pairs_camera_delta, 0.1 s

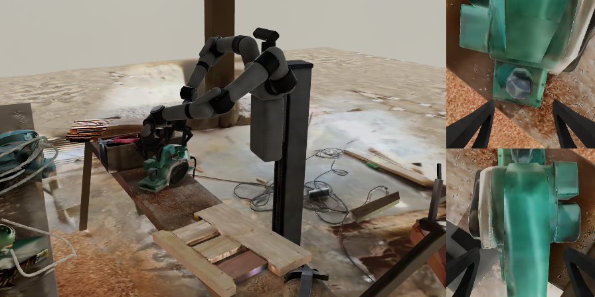R -223 -23 2154, -23 97 -8, -87 -17 46, 87. L -307 44 2013, 8 83 56, 95 12 -30, 60. Camera 871, 0 -94 -34

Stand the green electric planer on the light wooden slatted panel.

R: position x=-3 y=+14 z=+11 rotation rx=+0.3 ry=-0.4 rz=-0.1 grip=+1 | L: position x=-3 y=+18 z=+9 rotation rx=+0.1 ry=-0.6 rz=-0.7 grip=+2
